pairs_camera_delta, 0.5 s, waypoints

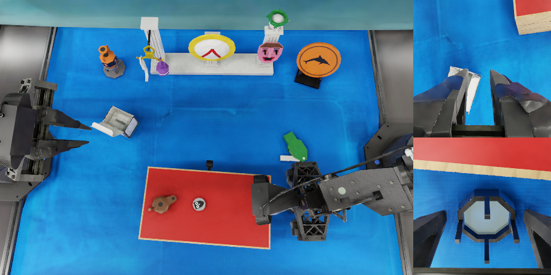R 201 146 650, 0 28 96, -1 -96 28, 69. L -214 -4 502, 66 12 74, -14 99 -3, 18. Camera 687, -1 -28 -96

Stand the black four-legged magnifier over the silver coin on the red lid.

R: position x=+0 y=+1 z=+9 rotation rx=+0.0 ry=+0.5 rz=-0.1 grip=+1 | L: position x=+0 y=+0 z=+0 rotation rx=-0.1 ry=+0.0 rz=+0.0 grip=+1
